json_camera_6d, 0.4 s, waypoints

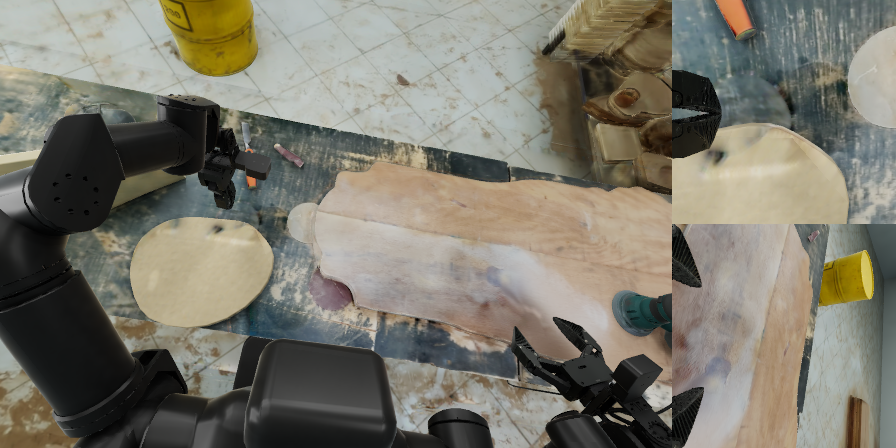R 419 203 695, -23 -57 79, 97 -15 17, 95. L -290 -51 858, -11 52 85, -21 82 -53, 0. Camera 869, 10 -35 -93
{"right": {"position": [0.419, 0.203, 0.695], "rotation": [-0.022, -0.807, -0.590, 0.972, -0.154, 0.175], "gripper": 0.095}, "left": {"position": [-0.290, -0.051, 0.858], "rotation": [0.972, 0.235, -0.019, -0.209, 0.822, -0.529], "gripper": 0.000}}

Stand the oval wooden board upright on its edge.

{"right": {"position": [0.419, 0.203, 0.695], "rotation": [-0.022, -0.807, -0.590, 0.972, -0.154, 0.175], "gripper": 0.095}, "left": {"position": [-0.285, -0.050, 0.862], "rotation": [0.973, 0.232, -0.020, -0.207, 0.823, -0.528], "gripper": 0.000}}
